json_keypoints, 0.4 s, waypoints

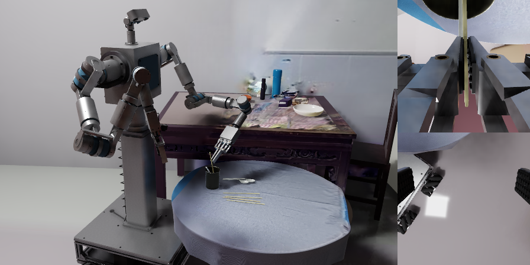R 348 -398 351, 22 4 -97, 58 -81 10, 93. L 417 65 164, -31 -74 -60, 92 -39 1, 3. Camera 949 -1612 960, -32 88 -34, 94 34 0
{"right": {"points": [321.5, -402.5, 467.9, 315.4, -352.5, 345.3, 380.6, -443.7, 356.6]}, "left": {"points": [453.8, 153.9, 236.0, 427.7, 60.8, 164.1, 406.5, 69.8, 163.8]}}

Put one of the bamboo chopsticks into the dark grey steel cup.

{"right": {"points": [321.6, -402.4, 468.1, 315.6, -352.3, 345.5, 380.8, -443.5, 356.8]}, "left": {"points": [452.4, 158.3, 220.8, 424.2, 66.9, 147.7, 405.7, 74.6, 147.9]}}
